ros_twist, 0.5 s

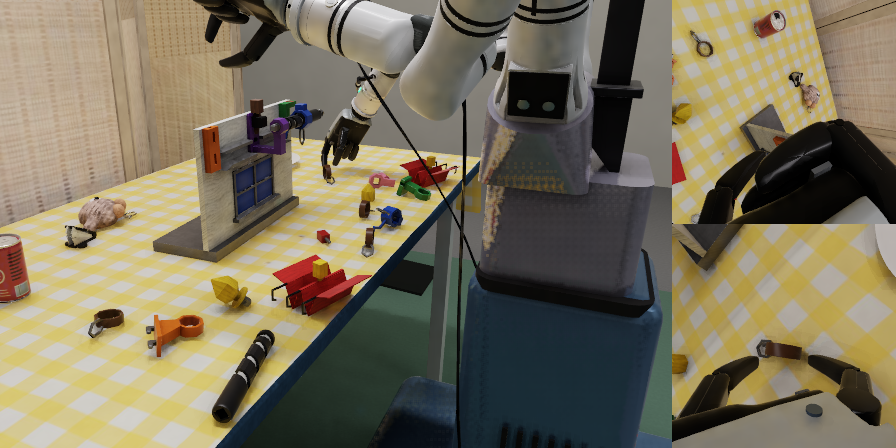R 482 -350 34, 12 64 -76, 70 -59 -40, 44, tips -7 68 134, -6 132 141, -14 89 85, -32 88 81, -51 93 79. L 364 265 338, 66 -14 -73, 66 -36 66, 30, tips 13 69 134, 15 122 140, 20 86 84, 37 87 77, 55 94 73. Camera -49 878 391, 36 -86 -35, -92 -39 0

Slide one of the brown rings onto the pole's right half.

right_twist: {linear: {x: 0.003, y: 0.021, z: -0.025}, angular: {x: 0.00, y: 0.00, z: -0.01}}
right_gripper: {position: 0.034}
right_thumb: {thumb_x: 0.000, thumb_y: 0.003, thumb_z: 0.000}
right_index: {index_x: 0.000, index_y: -0.003, index_z: -0.001}
right_middle: {middle_x: 0.000, middle_y: 0.000, middle_z: 0.000}
right_ring: {ring_x: 0.000, ring_y: 0.000, ring_z: 0.000}
right_little: {little_x: 0.000, little_y: 0.000, little_z: 0.000}
left_twist: {linear: {x: 0.000, y: 0.000, z: 0.000}, angular: {x: 0.00, y: 0.00, z: 0.00}}
left_gripper: {position: 0.033}
left_thumb: {thumb_x: 0.000, thumb_y: 0.000, thumb_z: 0.000}
left_index: {index_x: 0.000, index_y: 0.000, index_z: 0.000}
left_middle: {middle_x: 0.000, middle_y: 0.000, middle_z: 0.000}
left_ring: {ring_x: 0.000, ring_y: 0.000, ring_z: 0.000}
left_little: {little_x: 0.000, little_y: 0.000, little_z: 0.000}
